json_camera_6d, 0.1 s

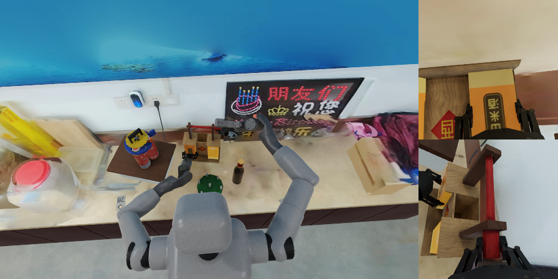R 47 -65 1207, -67 1 74, 4 -100 5, 25. L -119 84 1366, 7 -36 93, -100 -5 5, 62. Camera 1249, -2 -55 -83
{"right": {"position": [0.047, -0.065, 1.207], "rotation": [-0.738, -0.059, -0.672, 0.035, -0.998, 0.049], "gripper": 0.025}, "left": {"position": [-0.119, 0.084, 1.366], "rotation": [-0.027, 0.932, 0.363, -0.997, -0.049, 0.052], "gripper": 0.062}}

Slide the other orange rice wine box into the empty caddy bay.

{"right": {"position": [0.050, -0.064, 1.208], "rotation": [-0.742, -0.083, -0.665, 0.059, -0.997, 0.058], "gripper": 0.000}, "left": {"position": [-0.120, 0.083, 1.366], "rotation": [-0.026, 0.931, 0.363, -0.998, -0.047, 0.049], "gripper": 0.021}}
